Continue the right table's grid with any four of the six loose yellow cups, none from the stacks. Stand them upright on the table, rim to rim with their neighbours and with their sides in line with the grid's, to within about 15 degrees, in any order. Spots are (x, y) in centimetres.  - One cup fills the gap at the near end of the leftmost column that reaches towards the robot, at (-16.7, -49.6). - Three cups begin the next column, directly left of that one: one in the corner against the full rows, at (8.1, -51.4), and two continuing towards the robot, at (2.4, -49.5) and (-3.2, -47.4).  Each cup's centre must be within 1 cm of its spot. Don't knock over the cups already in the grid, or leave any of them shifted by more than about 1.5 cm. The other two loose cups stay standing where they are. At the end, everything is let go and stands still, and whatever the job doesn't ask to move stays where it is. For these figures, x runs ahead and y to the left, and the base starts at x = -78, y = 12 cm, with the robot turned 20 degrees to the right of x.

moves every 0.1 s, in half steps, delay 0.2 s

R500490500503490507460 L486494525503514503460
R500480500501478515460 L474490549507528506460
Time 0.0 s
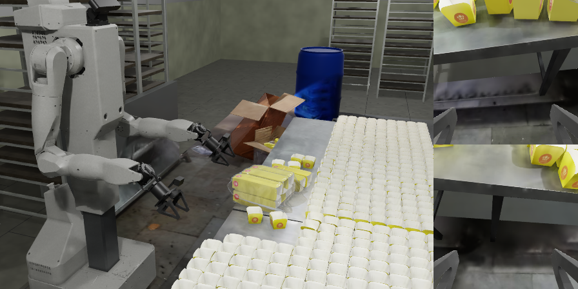C520 R469704620571562467467487406082e330674677 L520703753575562477460515409083e376673806 E500549

R501480491497482510460 L480492555508522503460
R500470478497484508472 L481494567510522503472e503478604
R499474492501478513488 L469490559507530506488
R501482497500482511500 L477492541506522504500
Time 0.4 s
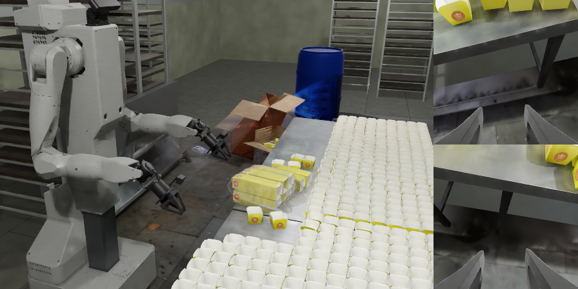C520 R469702620570568478481488403028e329672669 L515701761569564467446516418029e377670819 E500549

R502476489497482510500 L479494557508522503500e508466593
R498476488499478513500 L471490558507530506500
R500482494499484509500 L479490545506522504500
R501474480497484510500 L481492561510522505500e510456586
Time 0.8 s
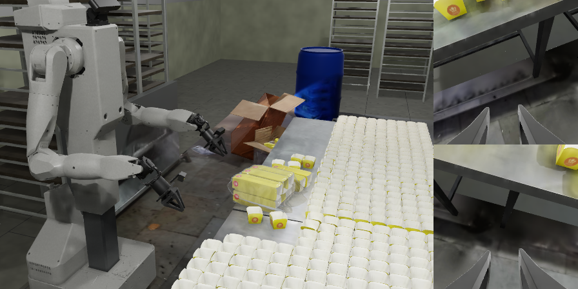C520 R469699623567574489495490401027e329669659 L510700767561567458433516428027e377665833 E500549

R498476490499478515500 L471490558507530506500
R500484500500482511500 L478492543506522504500
R503478486495486508500 L482494560508520503500
R503480501499480513500 L471492558507528506500
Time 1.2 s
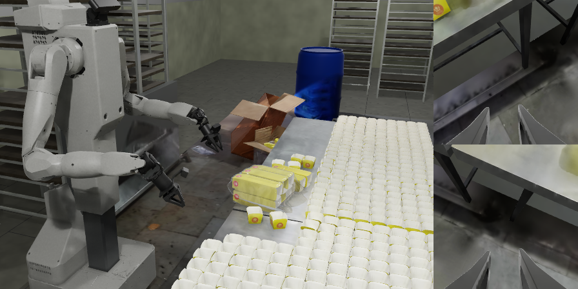C520 R469694623563578498508492401027e330664646 L506697778553570452422518440027e378657849 E500549

R501492513501482513500e498418366 L479494545506520504500
R504488511497488508500e502424383 L487496554510516503500
R510486526493490505500e510436408 L475498546505524507500
R510486532494490502500e515456443 L477496545505522507500
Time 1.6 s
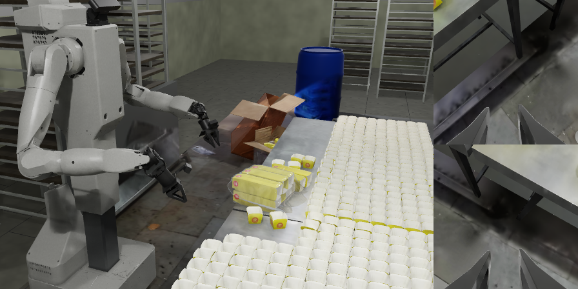C520 R471693628558581505518494402027e331656631 L501695786542573445412517455027e380646863 E500549

R513488540496492500500 L486494553508518503500
R520494557497492499500 L481496546506520504500
R518504575498490501500 L474498549507522506500
R511498545e521480477 L487502539505512502500
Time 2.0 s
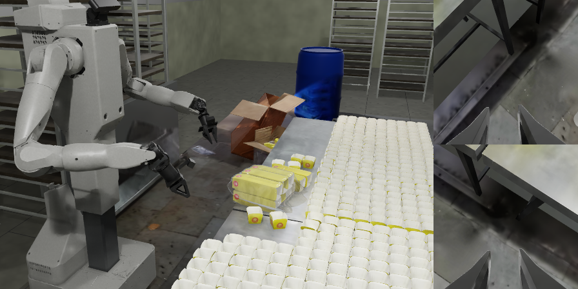C520 R474691636558581505522491403027e334650623 L496693792532575442406516469027e381640869 E500549

R514492535497496499500e523482481 L488498537503512503500
R520490541497496499500 L481498539504518505500
R522492556497492499500 L474500551507522506500
R513498544499494498500 L492498540506512504500
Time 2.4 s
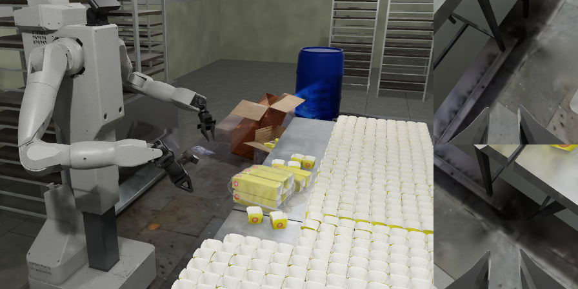C520 R477691650557582509527492404027e339649622 L492693800522577440403515483027e382632875 E500549

R514498542497494499500 L490498536506514504500
R517500556498494501500e533488492 L481496539504518505500
R517500566500492500500 L480498548506520504500
R519492538 L491498538505512502500
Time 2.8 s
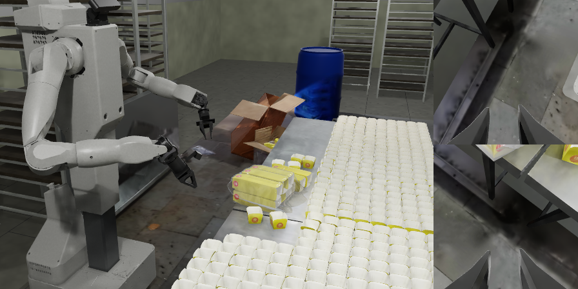C520 R479692661556582512531492405027e345648622 L488691807513579440401513495027e383626880 E500549

R516494526497498499500e527488492 L489500528503510503500
R508504531498496501500e527482485 L489498526503510503500
R509498529 L489500528503510503500
R515492511497498497500 L495498526503508503500
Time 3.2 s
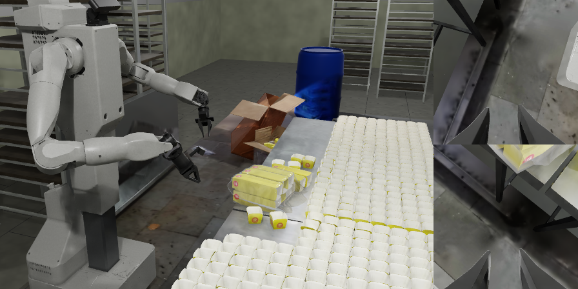C520 R481691671555582514535493406027e350647622 L486691812507580440401512504027e383622882 E500549

R508500514e518482486 L497498520503506503500
R504502511e519474478 L498500516
R503500507500498500500 L499498513501504502500
R507496497 L497500514
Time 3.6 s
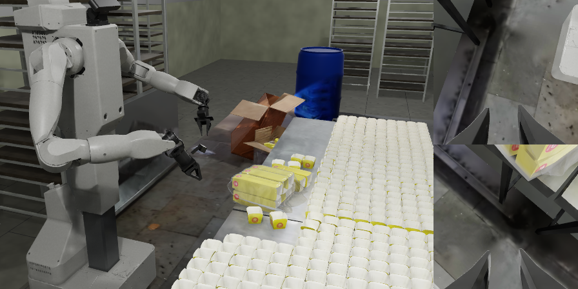C520 R482691676555582515536493407027e354646621 L485691814504581441401511508027e384620884 E500549

R504502500497498499500 L499500515503504501500
R502506506e517474478 L498498516
R502506499e519464471 L500498511
R503498490 L501500508
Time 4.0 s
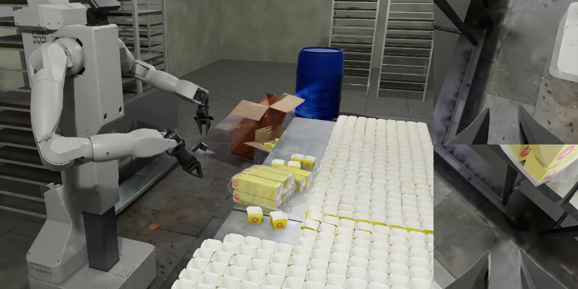C520 R483691679555582516537493408027e357643619 L484690816502581441401511511027e384619884 E500549

R509490473 L502502506
R501500480 L501502504
R496506489 L501500504
R496506491 L503500503
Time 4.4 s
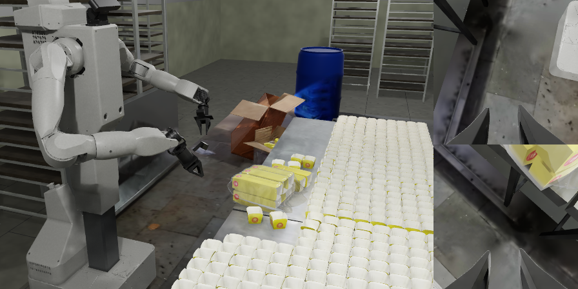C520 R484689678556581516537492408027e359640618 L483690817502581442401511511027e383618884 E500549

R498504494 L501502504
R499504496 L504500505
R499504496 L504500505
R499504496 L504500505
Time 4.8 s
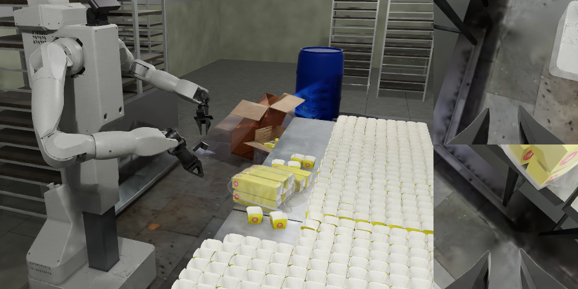C520 R484690678556581515537492407027e359640617 L483690817502581442401510511027e383618884 E500549

R499504496 L503500503
R499504496 L503500503
R499504496 L501500504
R497504499
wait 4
B505500499
B510501498
B515501497
B518502496
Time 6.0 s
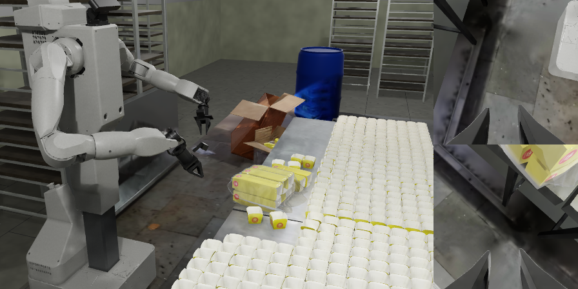C520 R485690677556581515537492407027e359640617 L484690817502581442401510511027e385618884 E500549

B519502496
B520503496
B520503495
B520503495
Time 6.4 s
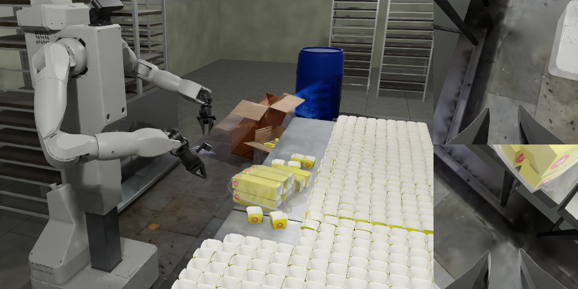C520 R488690675556581515536492407027e363640615 L489690814501581442401510512027e389618883 E500549

B520503496
B519503496
B519503496
B519503495
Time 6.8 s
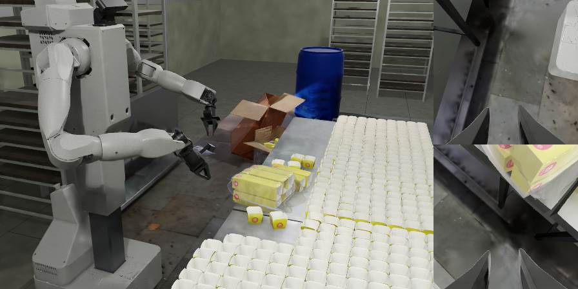C520 R493690672556581514535492407027e367640614 L495690812501581442401510513027e396618881 E500549

B519502495
B520502495
B520502495
B520503496
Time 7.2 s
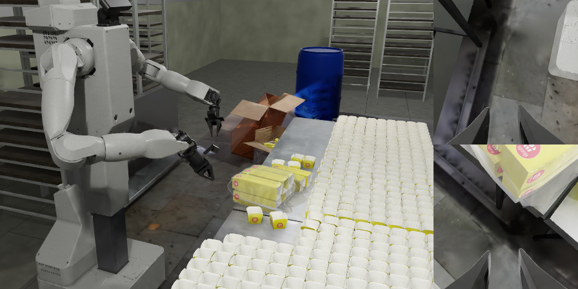C520 R497690669557581513534492406027e370640613 L500690809500581442401510514027e402618879 E500549

B520503496
B519503496
B519503495
B519503495
